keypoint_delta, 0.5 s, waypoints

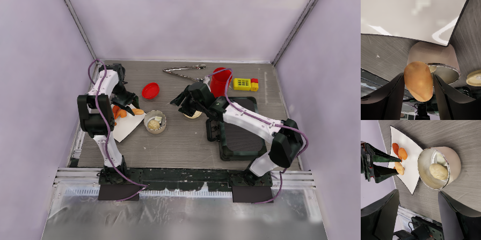R -1 771 482, -51 62 59, 65 73 -20, 51. L -222 869 512, 12 99 -11, 50 3 86, 36. Camera 981, 1 88 47, 100 -1 0

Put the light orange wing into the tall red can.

R491499502496487502480489503 L586463490562472475593476500
